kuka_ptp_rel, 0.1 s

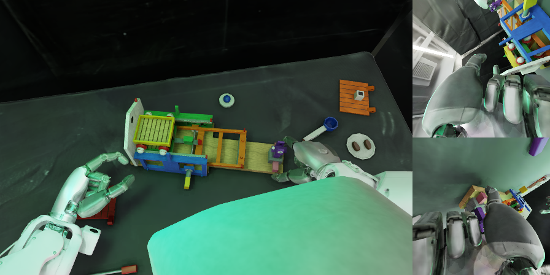R joints 79 -60 -33 108 -84 -35 -39, 399 -182 24, 19 37 -91, -90 43 -1, 69, tips -56 -55 201, -54 -138 202, -25 -78 97, -5 -81 92, 14 -86 82. L joints 22 -71 31 103 -44 -19 27, 397 189 166, 23 -96 -19, 94 26 -23, 34, tips -48 73 196, -47 115 196, -27 76 99, -5 78 94, 13 84 84. Camera 159 60 799, 41 -7 -91, -17 -98 0

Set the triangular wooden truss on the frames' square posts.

R: GRIP(71.6)
L: PTP_REL {A1 1.42, A2 -0.38, A3 -1.14, A4 -2.10, A5 -5.45, A6 0.17, A7 0.21}
L: GRIP(35.6)
